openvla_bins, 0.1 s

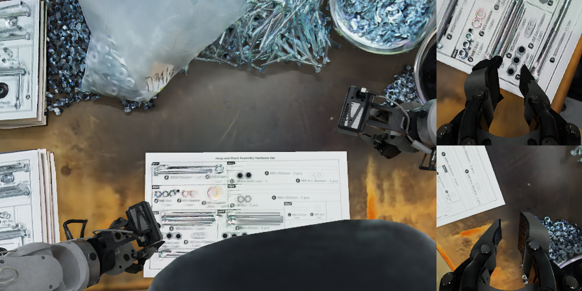R 256 -25 924, -40 3 92, 31 -94 17, 20. L -117 166 989, 63 -15 76, 42 89 -17, 20. Camera 1047, 0 -18 -98

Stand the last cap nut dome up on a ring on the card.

128 128 128 128 128 128 40 121 121 116 126 125 130 41
